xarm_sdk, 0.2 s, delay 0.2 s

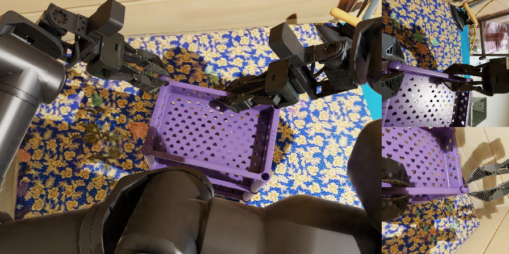R 326 199 303, -14 75 -64, 98 2 -19, 11. L 326 337 334, 17 -75 -64, -97 -22 1, 17. Camera -23 197 1030, 34 7 -94, 24 -97 1
right.set_servo_cartesian([326.2, 198.7, 302.9, -163.6, -47.9, 78.6])
right.set_gripper_position(103)
left.set_servo_cartesian([325.7, 336.8, 334.5, 179.3, -49.9, -76.5])
left.set_gripper_position(150)

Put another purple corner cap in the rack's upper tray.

right.set_servo_cartesian([326.2, 198.7, 302.9, -163.7, -47.9, 78.5])
right.set_gripper_position(0)
left.set_servo_cartesian([317.0, 355.7, 337.0, 179.3, -52.8, -77.2])
left.set_gripper_position(0)
